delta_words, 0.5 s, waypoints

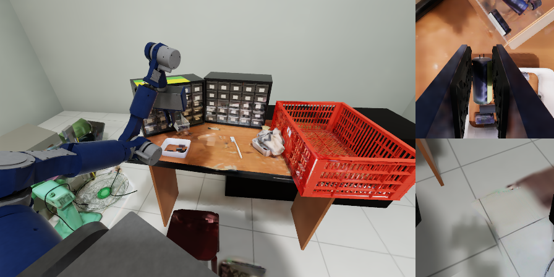R 605 752 162, 40 68 62, 83 1 -56, 86. L -160 364 684, 1 95 33, 99 4 -15, 12. Base. Head 33 34. Camera 487, 0 55 83, 100 0 0

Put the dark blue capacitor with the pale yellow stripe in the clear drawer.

R right 0 L right 12 up 8 away 37 tipaway 4 ccw 17 tipright 1 close 7 B500500500 E500500
